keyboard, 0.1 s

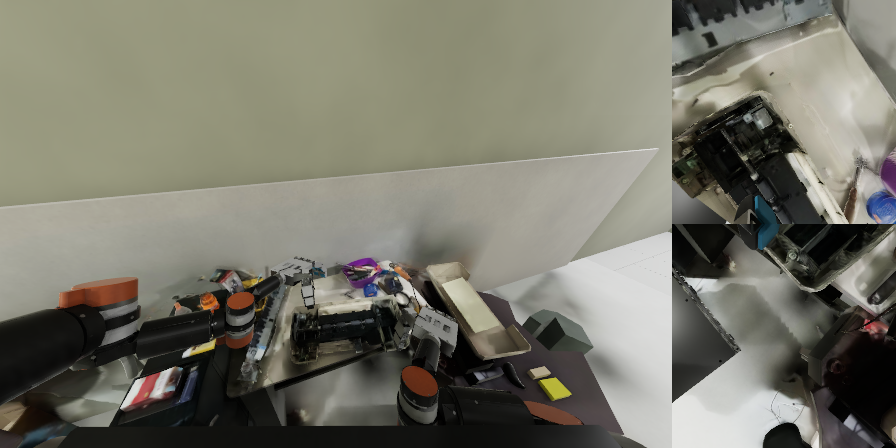R 254 652 351, -20 97 -16, -93 -24 -29, 141, tips -101 -34 150, -164 -200 127, -135 -219 125, -105 -236 123. L -104 600 499, 3 98 -21, -8 21 97, 144, tips -104 36 147, -156 203 128, -127 221 126, -94 234 127. Base. Camera 754, 0 50 87, 100 0 0

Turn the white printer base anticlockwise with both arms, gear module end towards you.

R> d1 f3 w5 k1 q1 l2 x45 index -1 -1 0 middle -1 -2 0 ring -2 -3 0 L> f4 w1 x44 index -2 3 0 ring -1 2 0
